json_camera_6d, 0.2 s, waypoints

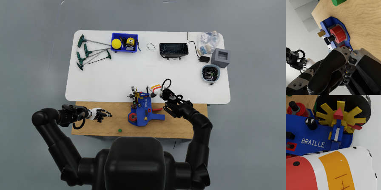R 35 -4 1295, -61 43 67, -29 -90 31, 15, tips -40 131 183, -44 171 202, -46 125 145, -65 132 133, -87 137 128. L -210 129 1225, 94 7 34, -32 -18 93, 37, tips 36 102 196, 38 173 208, 41 119 149, 61 124 139, 84 127 136. Camera 1306, 0 -29 -96
{"right": {"position": [0.035, -0.004, 1.295], "rotation": [-0.737, 0.001, -0.676, -0.288, -0.905, 0.313], "gripper": 0.015, "thumb": [-0.040, 0.131, 0.183], "index": [-0.044, 0.171, 0.202], "middle": [-0.046, 0.125, 0.145], "ring": [-0.065, 0.132, 0.133], "little": [-0.087, 0.137, 0.128]}, "left": {"position": [-0.210, 0.129, 1.225], "rotation": [-0.125, 0.982, 0.143, -0.323, -0.176, 0.930], "gripper": 0.037, "thumb": [0.036, 0.102, 0.196], "index": [0.038, 0.173, 0.208], "middle": [0.041, 0.119, 0.149], "ring": [0.061, 0.124, 0.139], "little": [0.084, 0.127, 0.136]}}

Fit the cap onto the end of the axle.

{"right": {"position": [0.035, -0.004, 1.295], "rotation": [-0.739, 0.001, -0.674, -0.287, -0.905, 0.313], "gripper": 0.000, "thumb": [-0.040, 0.131, 0.183], "index": [-0.044, 0.170, 0.202], "middle": [-0.046, 0.125, 0.145], "ring": [-0.065, 0.132, 0.133], "little": [-0.087, 0.137, 0.128]}, "left": {"position": [-0.211, 0.142, 1.220], "rotation": [-0.223, 0.940, 0.260, -0.301, -0.320, 0.898], "gripper": 0.034, "thumb": [0.036, 0.103, 0.196], "index": [0.038, 0.173, 0.208], "middle": [0.041, 0.119, 0.149], "ring": [0.061, 0.124, 0.139], "little": [0.084, 0.127, 0.136]}}
